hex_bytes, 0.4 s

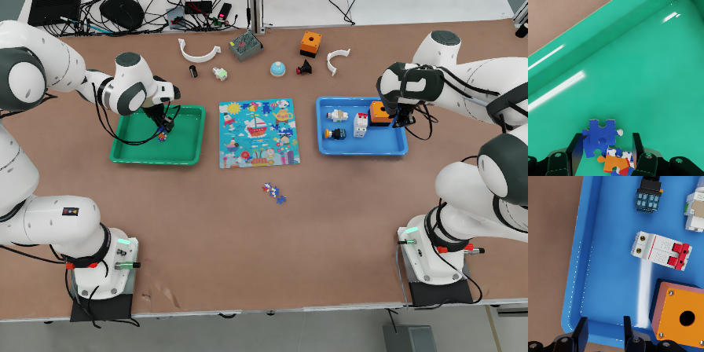R 433 924 621, 0 100 0, -18 0 98, 36. L -403 1047 684, 0 100 -1, 82 -1 -57, 49. Camera 1076, -1 91 41, 100 1 0

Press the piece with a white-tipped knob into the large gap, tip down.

8008008008008008009857FD80181D80080080074B
